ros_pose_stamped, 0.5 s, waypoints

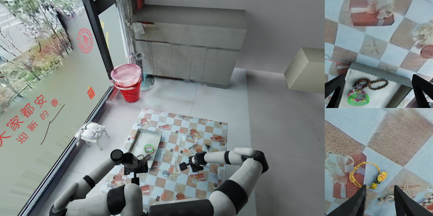R 335 -177 37, -1 -1 -100, 99 17 -1, 37. L 309 196 148, 2 4 -100, -2 100 4, 90. Camera -87 42 1148, 67 -3 -74, -9 -100 -3
right_pose: {position: {x: 0.3346, y: -0.1774, z: 0.0366}, orientation: {x: -0.645, y: -0.764, z: 0.004, w: 0.001}}
right_gripper: {position: 0.0372}
left_pose: {position: {x: 0.3089, y: 0.1957, z: 0.1478}, orientation: {x: -0.009, y: 1.000, z: 0.019, w: 0.009}}
left_gripper: {position: 0.0895}

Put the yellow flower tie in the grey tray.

right_pose: {position: {x: 0.3353, y: -0.1747, z: 0.0111}, orientation: {x: -0.643, y: -0.766, z: 0.000, w: 0.003}}
right_gripper: {position: 0.0388}
left_gripper: {position: 0.0894}
